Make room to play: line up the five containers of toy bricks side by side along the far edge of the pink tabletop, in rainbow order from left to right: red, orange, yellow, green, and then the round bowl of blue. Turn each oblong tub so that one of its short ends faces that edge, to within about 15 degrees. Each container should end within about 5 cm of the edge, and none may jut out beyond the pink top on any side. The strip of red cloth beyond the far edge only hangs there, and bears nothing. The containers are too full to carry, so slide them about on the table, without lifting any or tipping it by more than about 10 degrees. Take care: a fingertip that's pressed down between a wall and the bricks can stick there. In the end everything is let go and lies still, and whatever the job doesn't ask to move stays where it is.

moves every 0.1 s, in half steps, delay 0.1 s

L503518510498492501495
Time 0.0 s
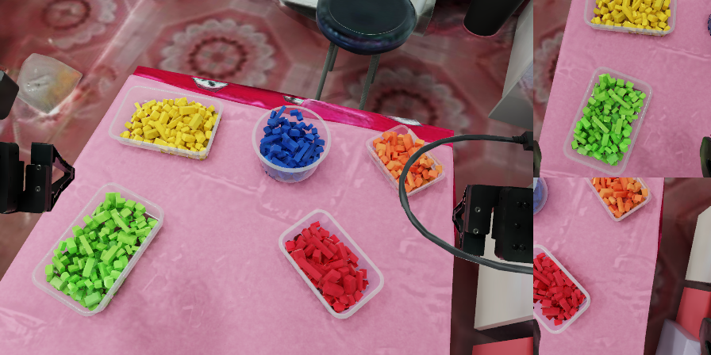C563 R565600286505589545599500489098 L430597302506586551599499489098

L504536522496484499495
L508574543491464498493
L510602559487446499493
L508630568481432497493
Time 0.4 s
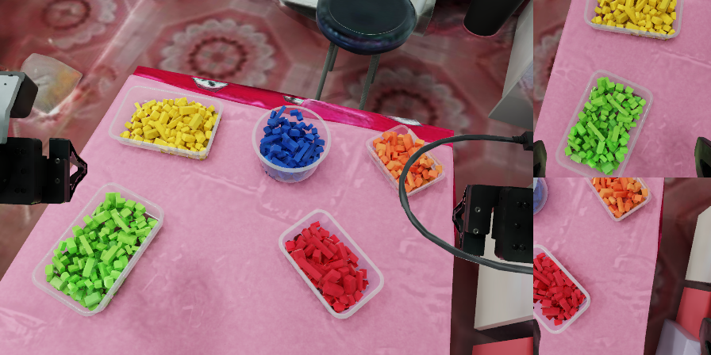C563 R565600286505589545599500489098 L432607309502587549600498499088

L503638572481420497493
L501636572482416495493
L504634574484414494493
L505632579488410493493
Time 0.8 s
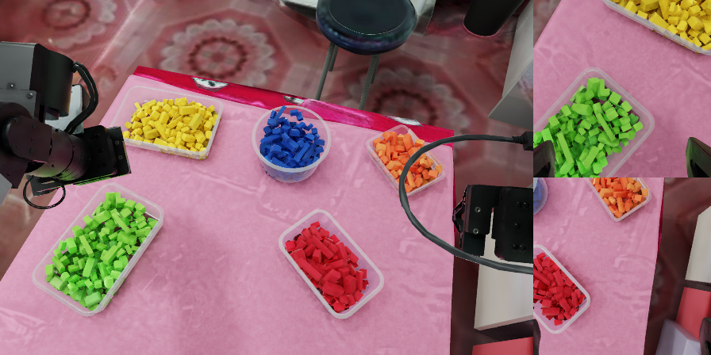C563 R565600286505589545599500489098 L435631322489593534594499534078

L508630583489408491493
L514604596493404489493
L518578611499400488493
L523540620502396485493
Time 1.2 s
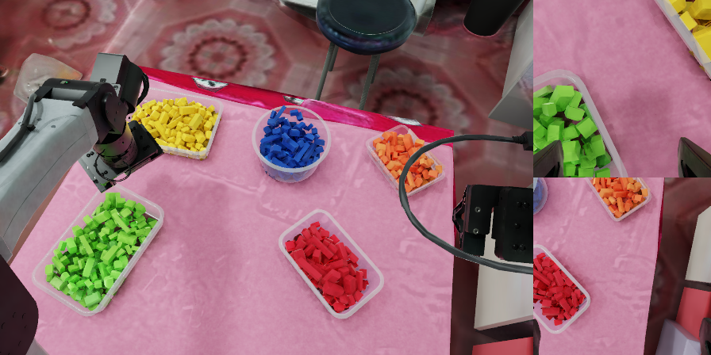C563 R565600286505589545599500489098 L437654336481597515570502572068

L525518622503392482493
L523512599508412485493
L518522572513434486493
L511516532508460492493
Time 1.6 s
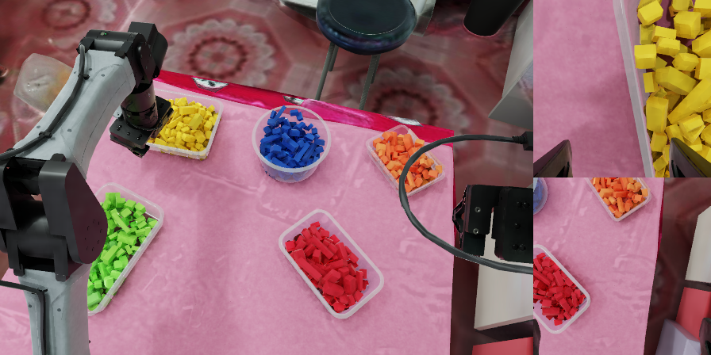C563 R565600286505589545599500489098 L441660352482598505533501594058

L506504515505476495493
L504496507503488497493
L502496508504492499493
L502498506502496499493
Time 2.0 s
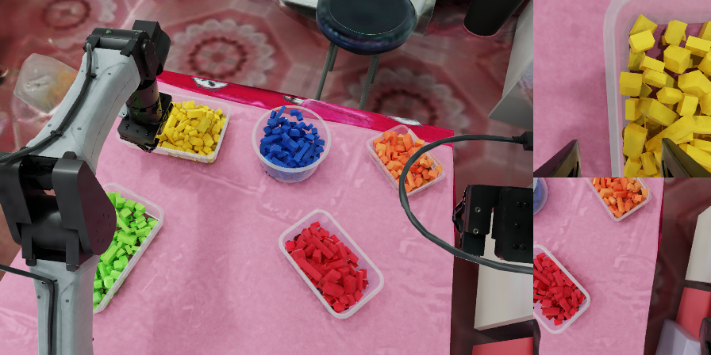C563 R565600286505589545599500489098 L442660353484599505524499597047

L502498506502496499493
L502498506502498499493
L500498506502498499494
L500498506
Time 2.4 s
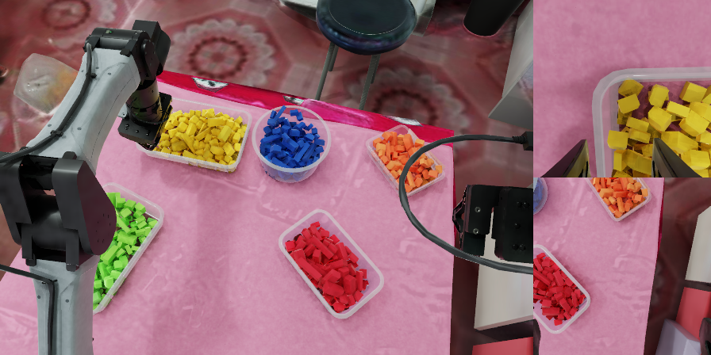C563 R565600286505589545599500489098 L442660353484599505524499597037

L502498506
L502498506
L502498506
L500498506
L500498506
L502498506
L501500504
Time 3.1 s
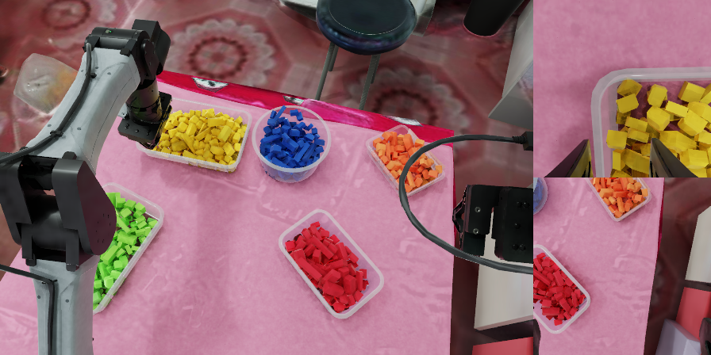C563 R565600286505589545599500489098 L442660353484598506523498597037

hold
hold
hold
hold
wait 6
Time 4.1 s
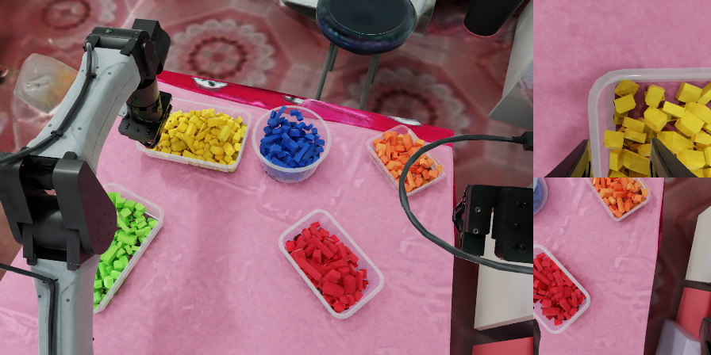C563 R565600286505589545599500489098 L442660354484599506523498597037

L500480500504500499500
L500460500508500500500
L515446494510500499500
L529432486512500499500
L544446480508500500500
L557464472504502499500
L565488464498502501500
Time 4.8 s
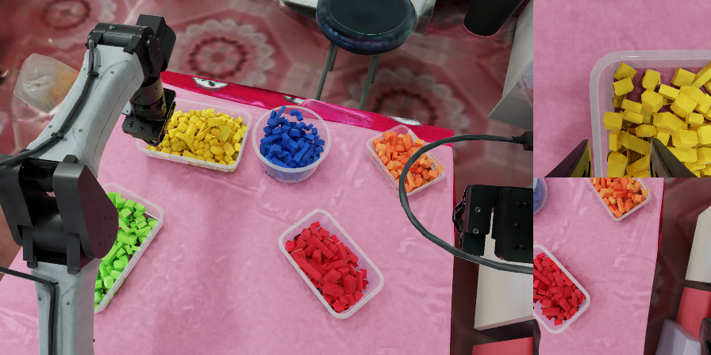C563 R565600286505589545599500489098 L447656352484598508523496597037

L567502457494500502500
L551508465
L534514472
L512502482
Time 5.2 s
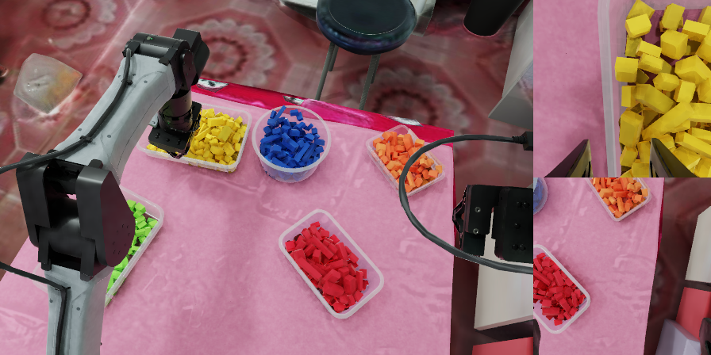C563 R565600286505589545599500489098 L457663346483599502525502597037

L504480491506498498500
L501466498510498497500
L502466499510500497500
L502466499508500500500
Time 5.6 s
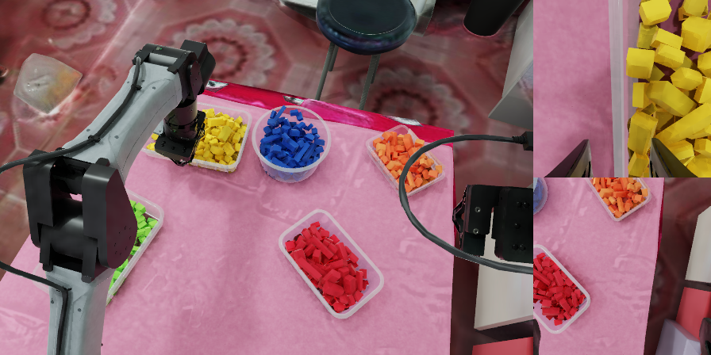C563 R565600286505589545599500489098 L457664345483599502523502597037

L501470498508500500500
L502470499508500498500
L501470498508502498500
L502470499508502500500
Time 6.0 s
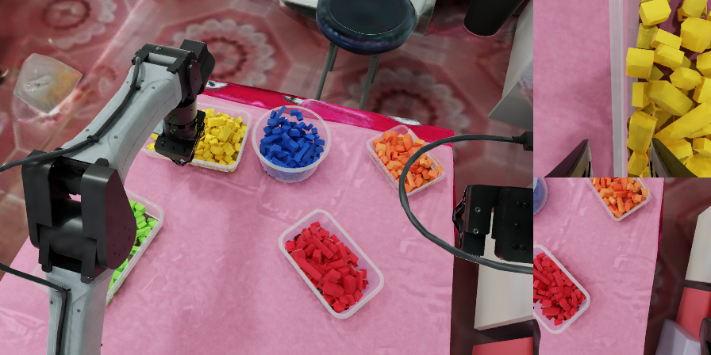C563 R565600286505589545599500489098 L457664345483599502523502597037

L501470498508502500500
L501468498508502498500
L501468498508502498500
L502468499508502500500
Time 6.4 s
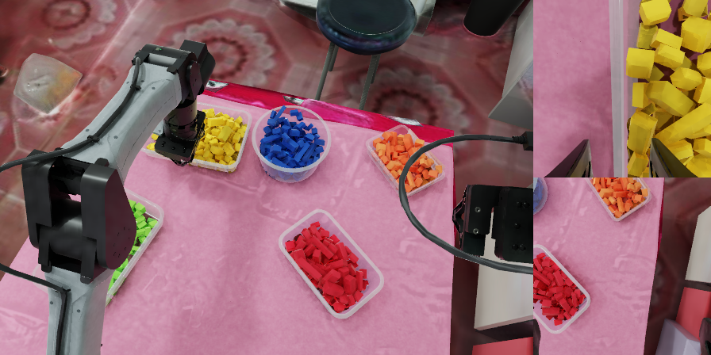C563 R565600286505589545599500489098 L457664345483599502523502597037

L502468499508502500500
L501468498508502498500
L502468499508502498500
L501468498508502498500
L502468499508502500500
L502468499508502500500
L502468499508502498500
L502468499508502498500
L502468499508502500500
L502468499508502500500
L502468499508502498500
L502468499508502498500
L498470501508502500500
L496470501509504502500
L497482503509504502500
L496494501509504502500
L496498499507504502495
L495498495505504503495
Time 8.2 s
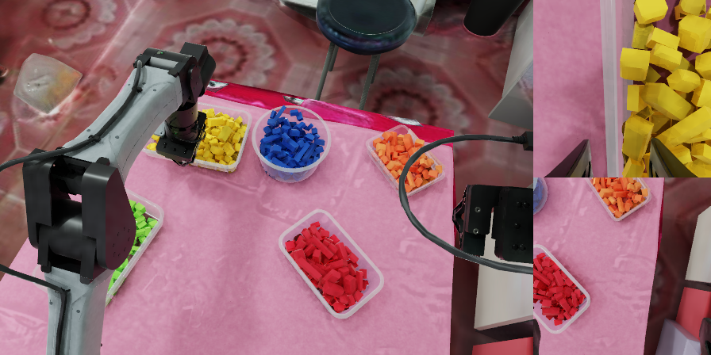C563 R565600286505589545599500489098 L457667346483599503523501597034

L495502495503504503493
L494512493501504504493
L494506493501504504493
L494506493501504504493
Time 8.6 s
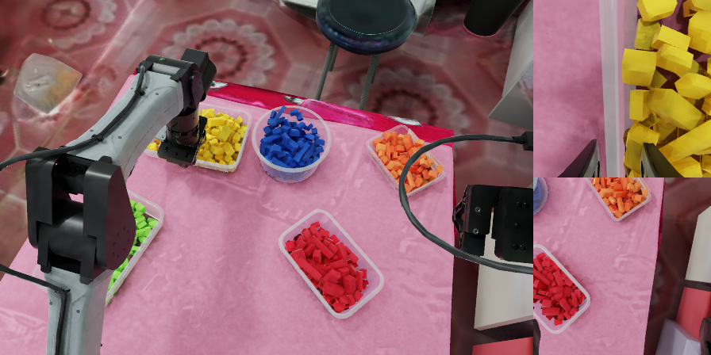C563 R565600286505589545599500489098 L457669346484599504523500597025

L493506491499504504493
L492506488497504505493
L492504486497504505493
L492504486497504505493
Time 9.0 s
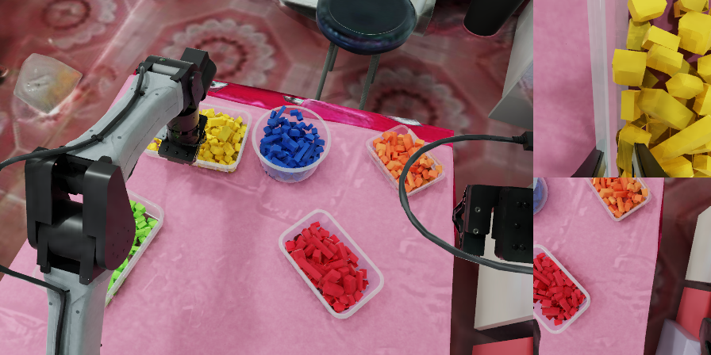C563 R565600286505589545599500489098 L457669347484599506523498597015

L492504486495504505494
L494504485495504505495
L494504487497504503495
L495506491499504502495
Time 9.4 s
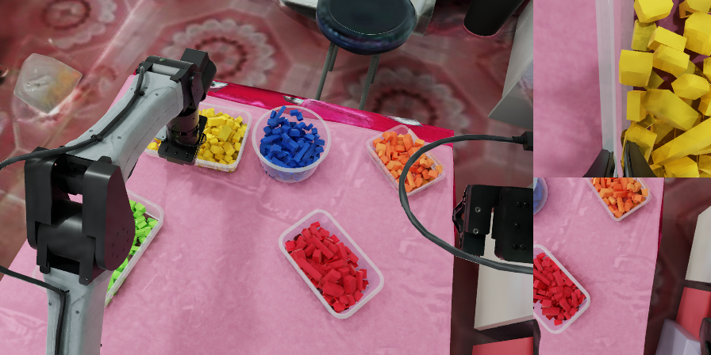C563 R565600286505589545599500489098 L457669347483599505523499597005

L483496484499512498495
L470486481502518493500
L445488465500540494500
L421490453497558497500
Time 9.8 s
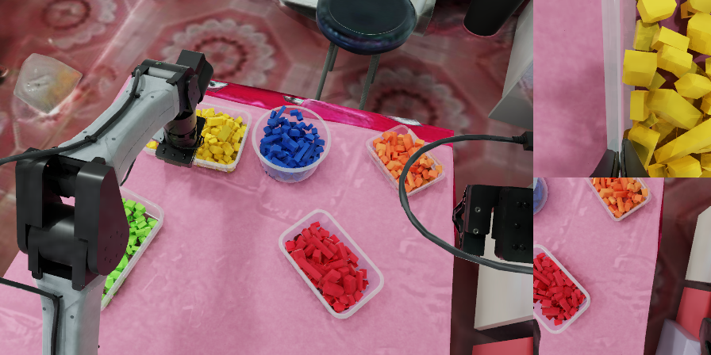C563 R565600286505589545599500489098 L455669346486599510529495596003

L423492440496574499507
L438494432494586502500
L495496421494594502500
L544496418496600501500
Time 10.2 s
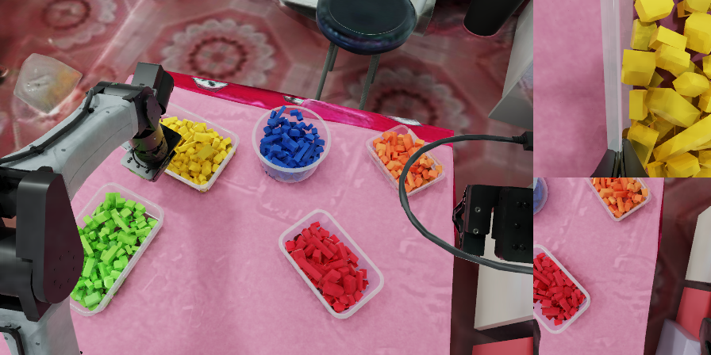C563 R565600286505589545599500489098 L444669338491599514558494582003

L577496404497600503500
L595498391497598503500
L578498375496594501500
L553500367498592501500
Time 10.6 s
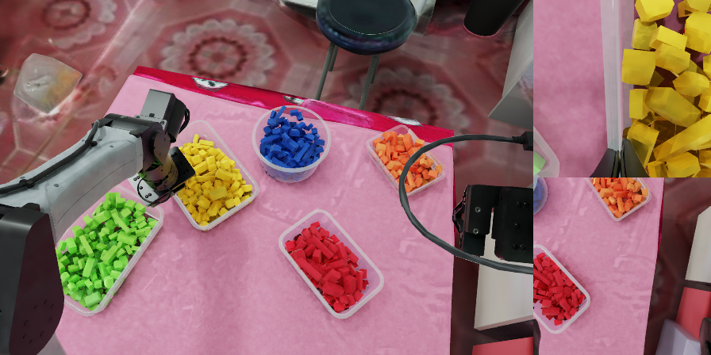C563 R565600286505589545599500489098 L456669324498599517587494549003

L527502372499590502500
L515502382501592502500
L498502401501596502500
L481504416501598504500
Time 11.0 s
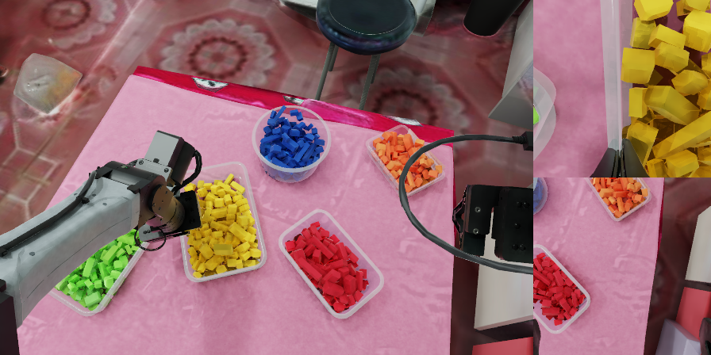C563 R565600286505589545599500489098 L459668306505599516599493511003

L474504426503602503500
L468506428503606503500
L484506434503610503500
L504504441505614503500
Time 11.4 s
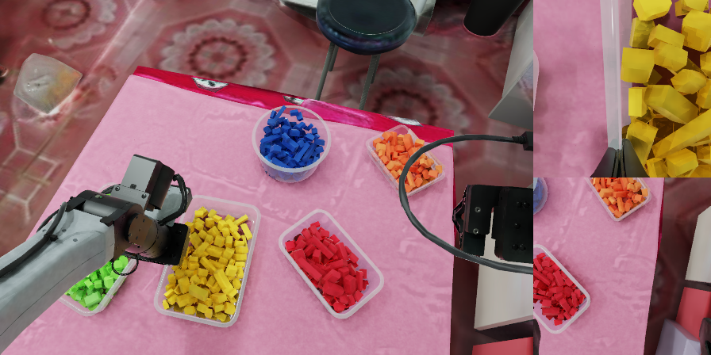C563 R565600286505589545599500489098 L456668296513598512594492466002

L533504460505612503500
L549504474504610501500
L559504480504610501500
L561502479504608501500
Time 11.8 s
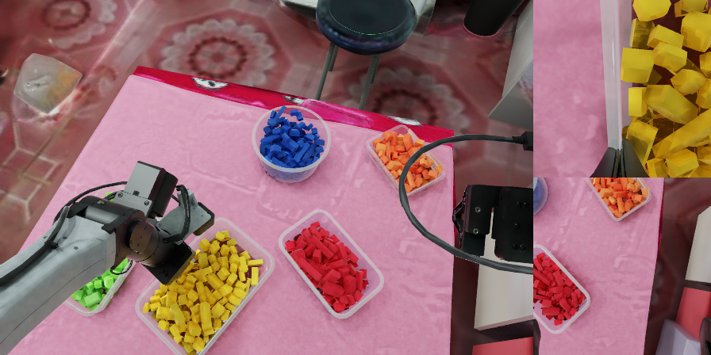C563 R565600286505589545599500489098 L462668293518598505566492426003

L554502469506608498500
L548502462506608498500
L526502451506600498500
L509500442506592498500
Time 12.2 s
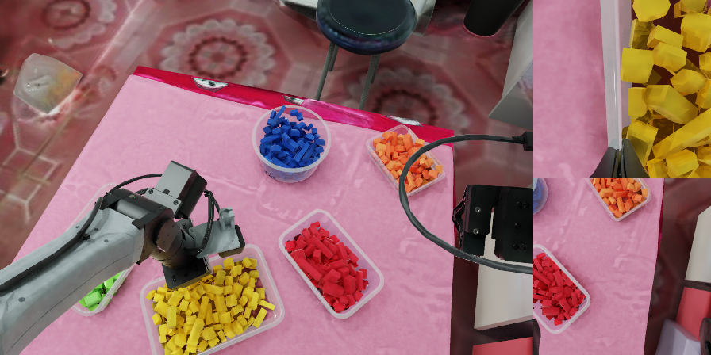C563 R565600286505589545599500489098 L471668288520598496524492403003

L493502460507570502500
L485504477509552504500
L486504487507536504500
L489504489507526504500
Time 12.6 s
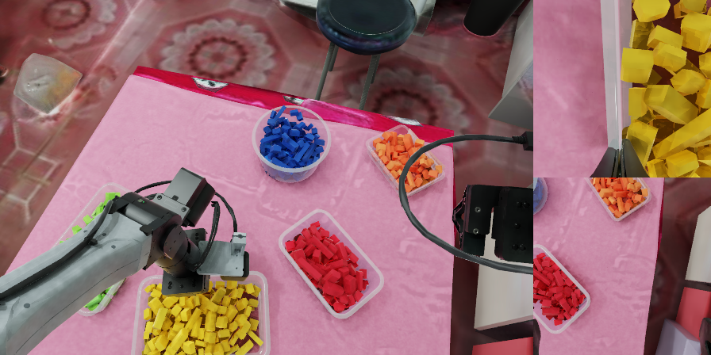C563 R565600286505589545599500489098 L471668285519598493500492400003

L489504491505520503500
L489502489505516505500
L489502489505514505500
L489502491505514503500
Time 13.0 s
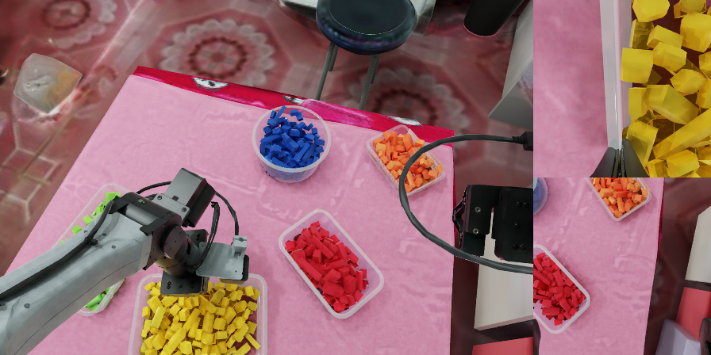C563 R565600286505589545599500489098 L471668285519598492498493400003

L489502491505514503500
L489502491505514503500
L489502491505514503500
L489502491505514503500
L489502491505512503500
L489504491505510505500
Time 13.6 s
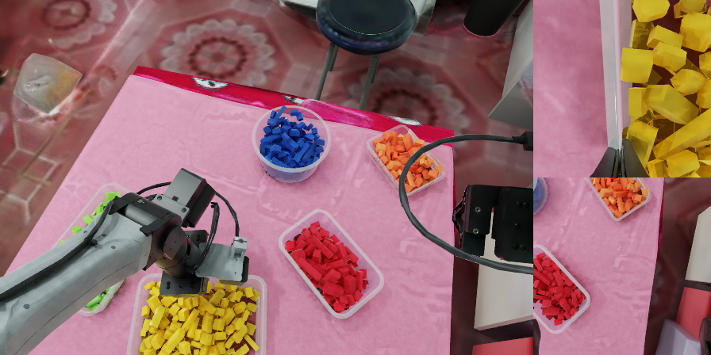C563 R565600286505589545599500489098 L471668284519598492496493400003

L489504491504510505500
L489504491504508505500
L490504492503508503500
L490504492503508503500
L489504491504508505500
L490502492504508505500
L490504492503508503500
L490504492503508503500
L490504492503508503500
L489504491504508505500
L490502492503508503500
L490504492503508503500
L490502492503508503500
L484502486504510507515
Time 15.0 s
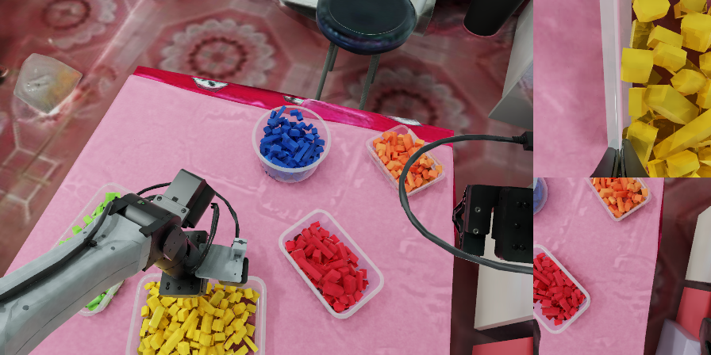C563 R565600286505589545599500489098 L471668284519598492495493400003

L479500483507514511515
L491482496510512506517
L506460513512508499509
L511446516511504495506
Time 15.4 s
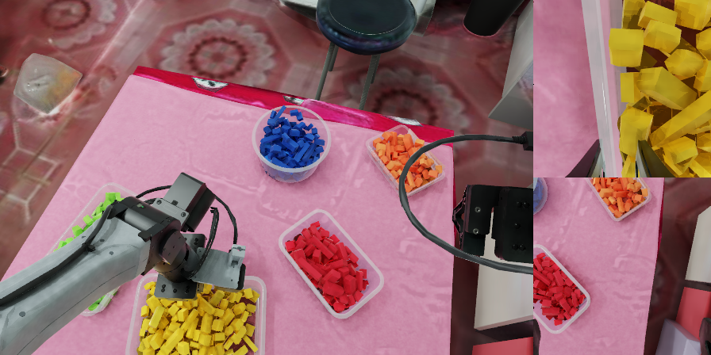C563 R565600286505589545599500489098 L468668283513599493490495401025

L513436517512502492500
L511428509511502493500
L510424508509502493500
L531438516503488495500
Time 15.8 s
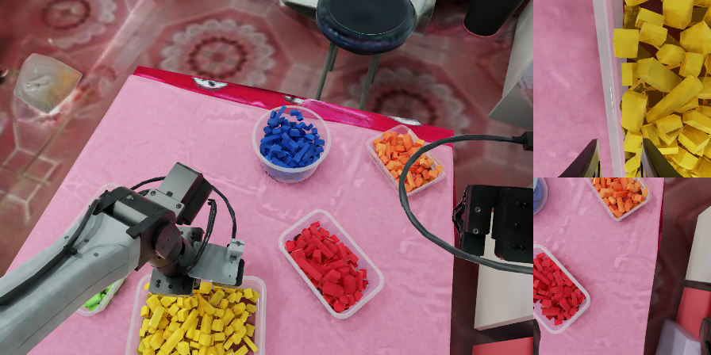C563 R565600286505589545599500489098 L468659284513599495490496401026

L554456524499476496500
L597472544496454495500
L625484557496434495500
L645482566496422495506
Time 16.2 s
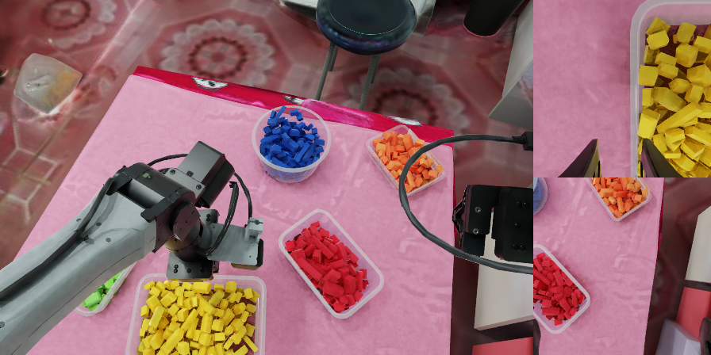C563 R565600286505589545599500489098 L481654291514599497502496400026

L650476569498414494506
L644484572498412494500
L637496570497410497500
L597516550498428499500
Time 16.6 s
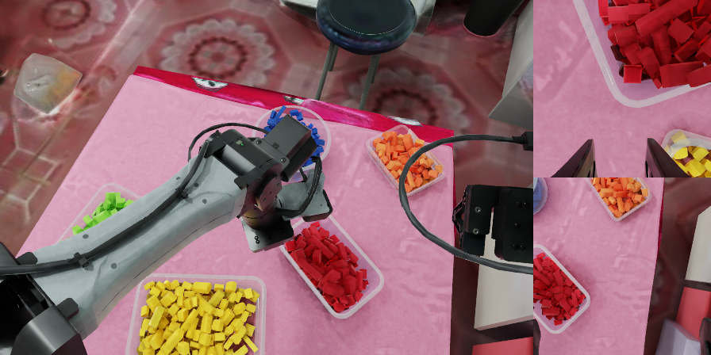C563 R565600286505589545599500489098 L507652303516599503538497408032

L563530533498446499500
L527520513498466499500
L516504512501478498500
L513494509503486495500
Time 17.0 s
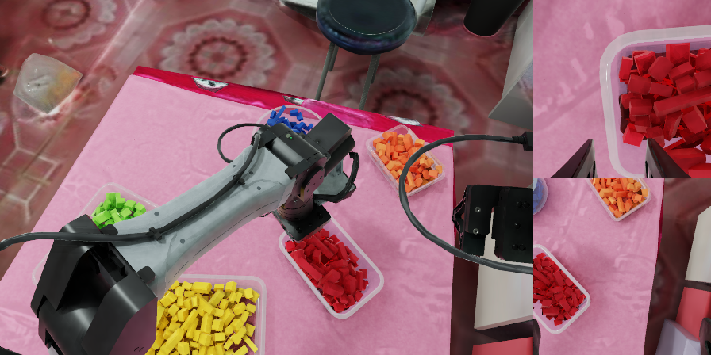C563 R565600286505589545599500489098 L513657306513599503556495417032

L513492509505492495500
L512492507503494495500
L512492505503496497500
L512494505503496497500
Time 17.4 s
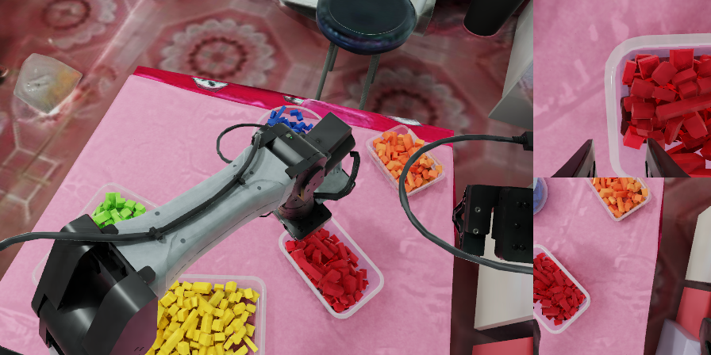C563 R565600286505589545599500489098 L513657306514599504558495418032

L512494505
L511494503
L511494503
L511494503
L511494503
L511494503
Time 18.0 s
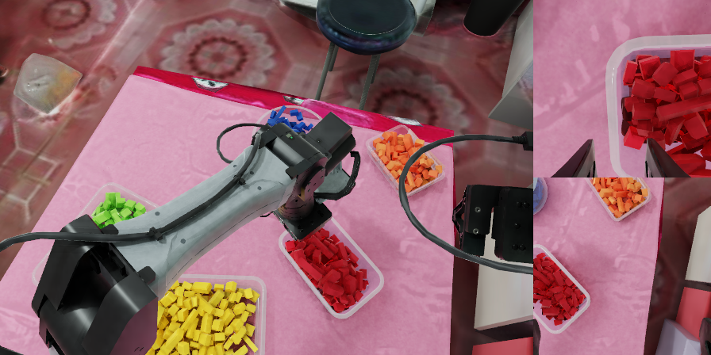C563 R565600286505589545599500489098 L513657306513599504558496419032

L509494504
L507496504
L505496505
L505496505
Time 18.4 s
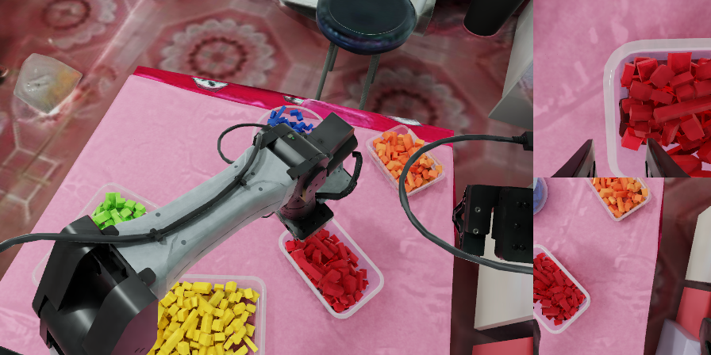C563 R565600286505589545599500489098 L514656306514599505559496419032

L505496505
L505498505
L505498505
L505498503
L502500501
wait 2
L501518502
L501534502499500502500
L493546496495500505500
L487558489491500507500
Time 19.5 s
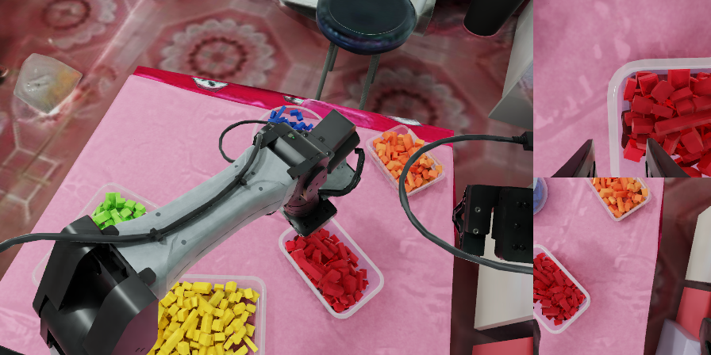C563 R565600286505589545599500489098 L516657308516598507559496419032

L486556487493500506495
L486550487493500506495
L487540489493500506493
L487536489493500506493
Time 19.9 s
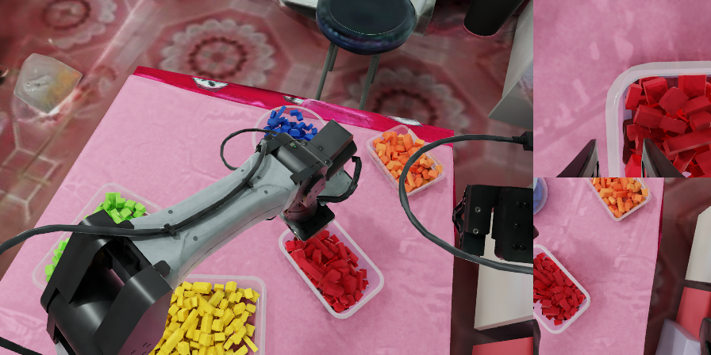C563 R565600286505589545599500489098 L516663308516599507559496419026

L487530489495500505493
L487528489495500504493
L487524489495500504493
L487520489495500505493
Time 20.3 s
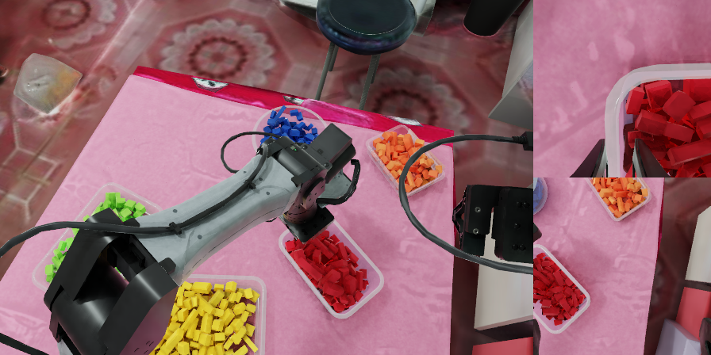C563 R565600286505589545599500489098 L516664308516599507559496419015

L487518489495500505494
L487518489495500504495
L487518489495500504495
L487518489495500504495
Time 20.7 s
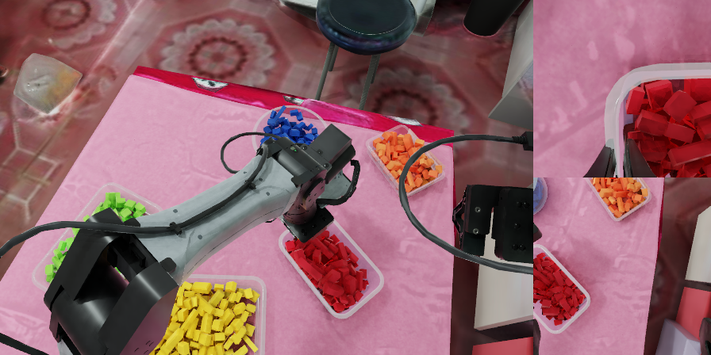C563 R565600286505589545599500489098 L515664308515599507559497419004

L489518489495500504500
L489518489495500504500
L470504498496492501500
L452492507498484499507
L423494515498476501500
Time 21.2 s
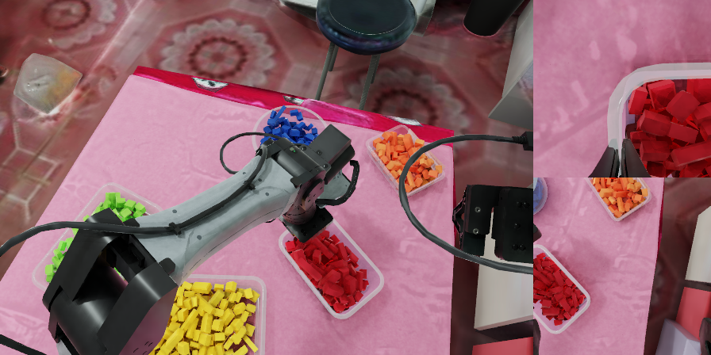C563 R565600286505589545599500489098 L515664308517598507560495420004

L397496526499468502500
L367496545502462506500
L349498556507458511500
L354496557504468505500
